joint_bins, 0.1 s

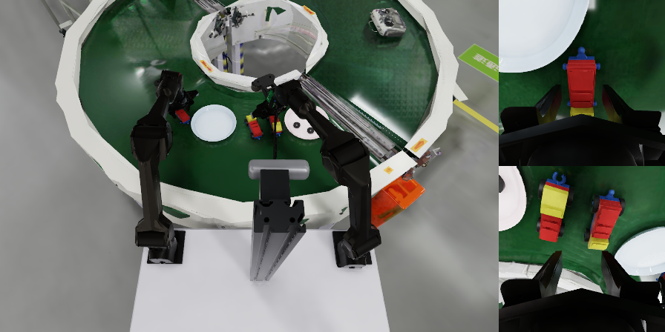R joints 30 124 -108 2 54 0, 464 -24 113, 38 22 -90, -51 86 0, 46. L joints -3 135 -115 9 64 -43, 523 315 26, 19 15 -97, -63 78 0, 53. Camera -191 30 936, 47 0 -88, 3 -100 1

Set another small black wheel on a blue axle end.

128 128 128 128 128 128 136 128 128 128 128 128 128 160
